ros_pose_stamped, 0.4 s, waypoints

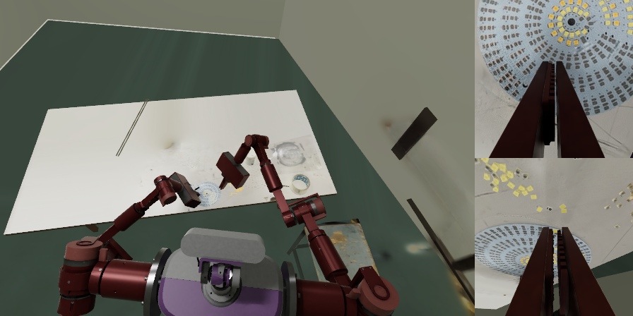R 503 72 29, -34 38 -86, -72 -69 -2, 2. L 450 189 18, 28 -33 -90, -77 -64 0, 0. Camera -92 -26 1171, 56 3 -83, 10 -99 3
right_pose: {position: {x: 0.5026, y: 0.0722, z: 0.0295}, orientation: {x: -0.888, y: 0.378, z: 0.238, w: 0.110}}
right_gripper: {position: 0.0021}
left_pose: {position: {x: 0.4501, y: 0.1893, z: 0.0176}, orientation: {x: 0.883, y: -0.413, z: 0.202, w: 0.093}}
left_gripper: {position: 0.0000}

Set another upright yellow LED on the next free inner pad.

right_pose: {position: {x: 0.4689, y: 0.0859, z: 0.0287}, orientation: {x: -0.909, y: 0.323, z: 0.244, w: 0.095}}
right_gripper: {position: 0.0000}
left_pose: {position: {x: 0.4500, y: 0.1894, z: 0.0178}, orientation: {x: 0.883, y: -0.413, z: 0.202, w: 0.093}}
